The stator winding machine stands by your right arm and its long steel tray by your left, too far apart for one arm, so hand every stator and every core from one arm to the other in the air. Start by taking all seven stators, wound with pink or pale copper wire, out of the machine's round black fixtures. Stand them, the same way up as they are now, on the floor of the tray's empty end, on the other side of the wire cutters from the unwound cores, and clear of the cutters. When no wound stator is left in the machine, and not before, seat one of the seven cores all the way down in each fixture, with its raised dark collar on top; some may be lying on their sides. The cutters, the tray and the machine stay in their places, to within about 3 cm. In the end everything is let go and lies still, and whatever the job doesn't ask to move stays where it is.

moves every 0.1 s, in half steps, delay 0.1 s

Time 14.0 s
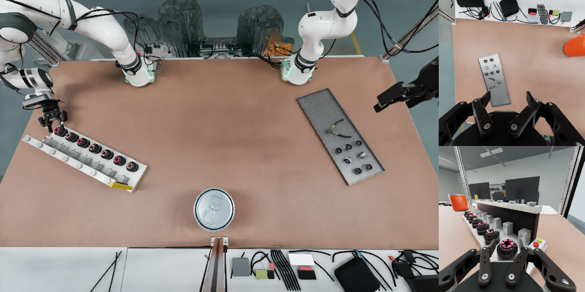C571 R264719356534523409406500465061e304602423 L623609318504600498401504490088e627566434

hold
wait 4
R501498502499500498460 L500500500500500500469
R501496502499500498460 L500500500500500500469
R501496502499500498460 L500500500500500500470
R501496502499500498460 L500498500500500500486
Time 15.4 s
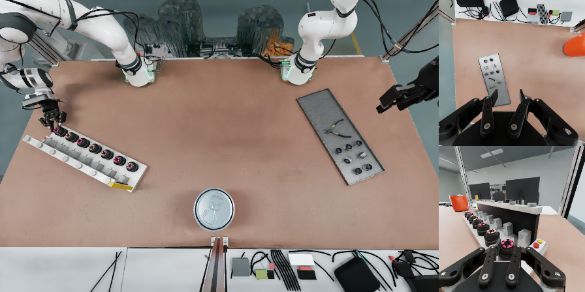C571 R264718356534522409406500465036e305601423 L622610318504600499401504490057e627566434

R512416499502498499490 L418548515500504500500
R542412496503494498490 L405556520
R574416494504490499490 L399558526498504501500
R626428490506484498490 L402558529
R663440489508478497490 L404556533498502501500
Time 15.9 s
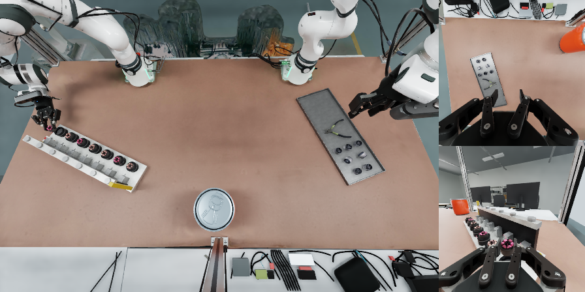C571 R267707353535519409407499464036e310594424 L606619319504600499400504494057e624566435

R689444487509474498490 L405554537500502503500
R699442484510472503490 L405554537500504503500
R702436482508472507490 L405554534
R705432482506472508490 L404554533498502504500
R704432488504470509490 L403554531498502504500
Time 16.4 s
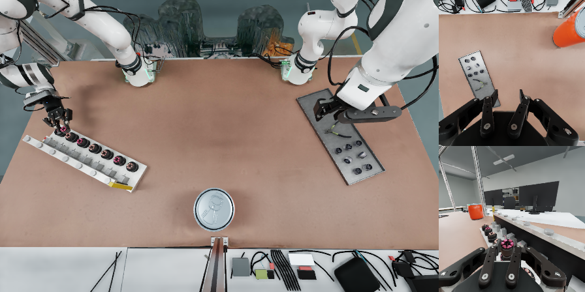C571 R299697347548519415413502451036e324582425 L587630322504600500400504498057e622566436

R702438492504470509490 L402556529
R697448498504470509490 L402558527500502503500
R693458499504472509490 L401560525500502503500
R690470502503474508490 L400562521500504503500
R686478500503476508490 L401562518
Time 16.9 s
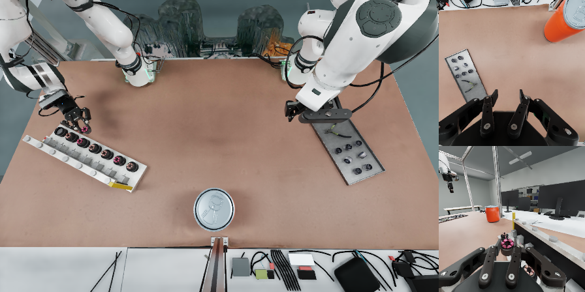C571 R332688342562519424422502437036e339572431 L571640327503600499400503501057e619566436

R682484498503478508490 L402560517501502502500
R682488498502478509490 L402560517501502502500
R682488498500476510490 L402558514500504500500
R680490499499476508490 L404558513
R677492498499476508490 L404556510497504500500
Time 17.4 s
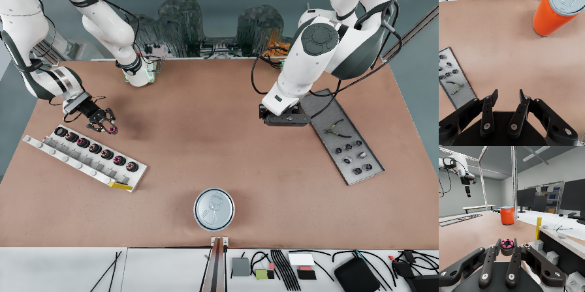C571 R372686340575520437435503424036e351568433 L549653332501600501400501505057e614568430

R674494498499478508490 L405556507
R676502500499478508490 L404554505497504500500
R675506502497476510490 L401552502499504498500
R675516505497476510490 L400552501499504498500
R675526502499476508490 L399554499497504500500
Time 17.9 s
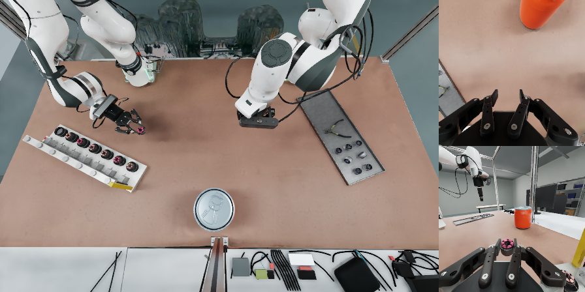C571 R407686340584520449448503415036e360568430 L531664336500600501400500509057e608572424

R676538500498474507490 L397554500497504500500
R679550494498474507490 L396556502
R680558492499474506490 L396554502497504500500
R683562489498476504490 L394554500
R684558488498476504490 L394554500497504500500
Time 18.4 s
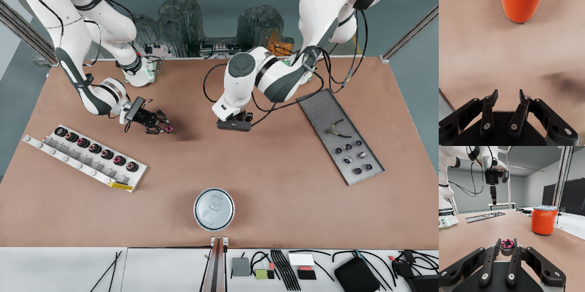C571 R441691343591521463462502407036e368571423 L513676339500600501401500512057e600579416

R686554487498476504490 L394554500497504500500
R678544483498476504490 L399550499
R670534479497478502490e573560437 L403548498497504500500
R645524475497482502490e570552454 L416540496
R623518477497486502490 L430532493
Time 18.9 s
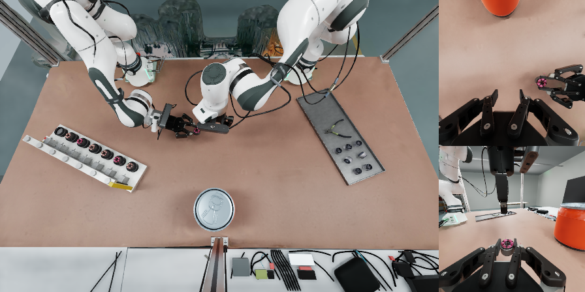C571 R474699344595521479478501403036e378581409 L495686342499600502401499516057e590589410

R586510477500492503490 L452520489
R557504476500496503490 L469510489
R527500477 L486502488
R511498479e518504504 L496496488
R507498482e515500506 L502494489
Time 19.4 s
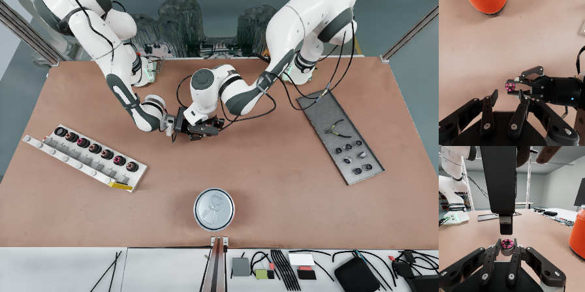C571 R488701343596521484484500401036e386586405 L486691343498600502402498517057e584596407

R509496488 L503494490
R512490493 L502494493
R512488493 L502496493
R507490492 L501496494
R502494493
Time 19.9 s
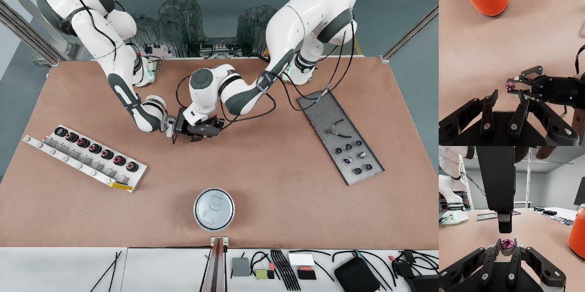C571 R488701342596522484483500401036e388587406 L487690342499600501401499517057e584596407

R500498497
hold
hold
hold
hold
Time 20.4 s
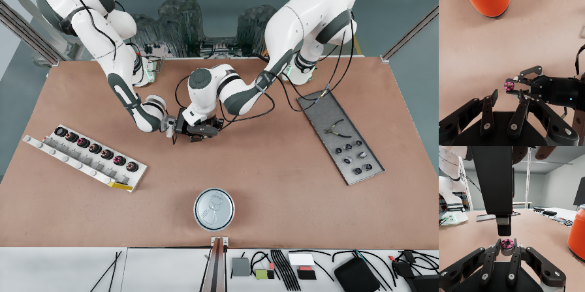C571 R489700341596522484483500401036e388587406 L486690341500600500401500516057e583597407

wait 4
L501502502
L502504499
L502518499
L502532499
L500546500
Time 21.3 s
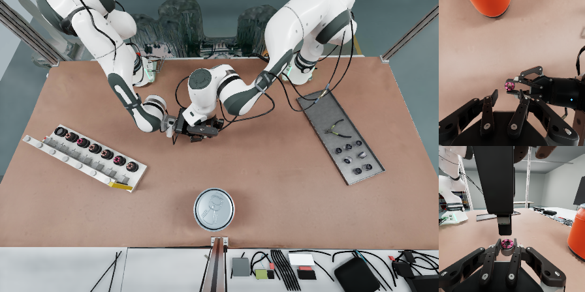C571 R489701341596522484483500401036e388587406 L487691341500600500401500516057e583597407

L497556500
L497554500
L498550501
L500538503
L501530502
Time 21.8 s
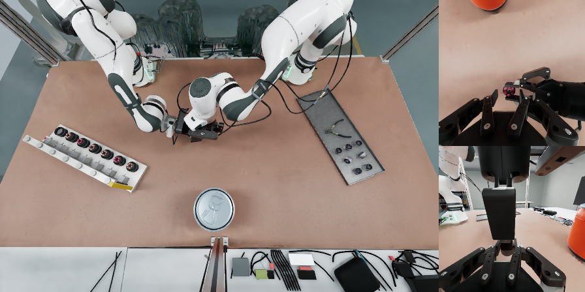C571 R489701341596522484483500401036e388587406 L487699341501600501401501516057e582600405

L501522502
L502520503
L502518503
L502514503
L501512502
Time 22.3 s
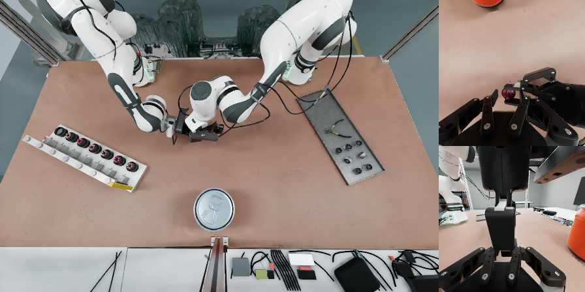C571 R489701341596522484483500401036e388586406 L487703341501600501401501516057e581601405

L501508502
L501506502
L501506502
L501506502
L502506503
L504502502
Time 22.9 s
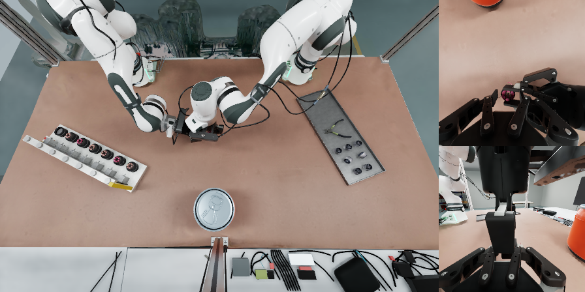C571 R489701341596522484483500401036e388586406 L486704341500600501401500516057e581602404

L504498502
L506494501
L506492501
L506494501
L506494501
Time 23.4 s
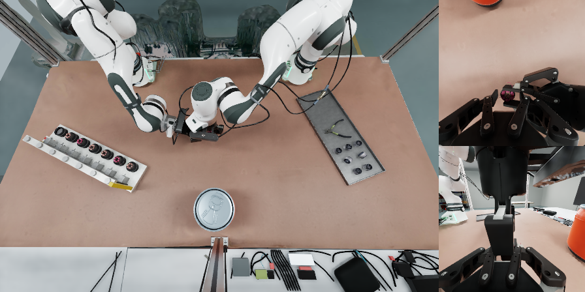C571 R489701341596522484483500401036e388586406 L486704341500600500401500516057e581601405

L503498500
hold
hold
hold
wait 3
L498500501501502502460
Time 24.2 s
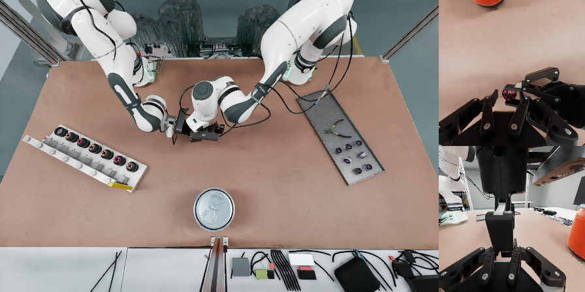C571 R488701341596522484483500401036e388586406 L487704341500600500401500516057e582600405

L498500501501502502460
L498500501501502502460
L498500501500502500460
L501500502502502499464
L501500502502502499464
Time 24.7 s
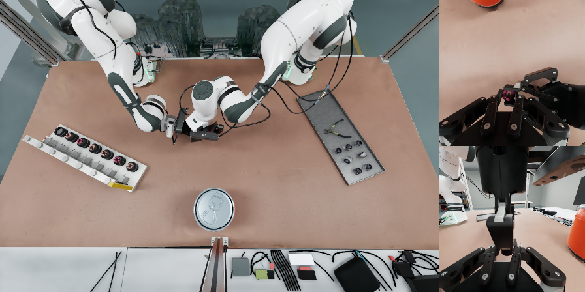C571 R488701341596522484483500401036e388586406 L487704341500600500401500516036e582600405

R500500500500500500526 L501500502502502499464
R500500500500500500526
R500498500500500500526
R499500498500500500518 L503500500
R483500501500502500506 L515500503
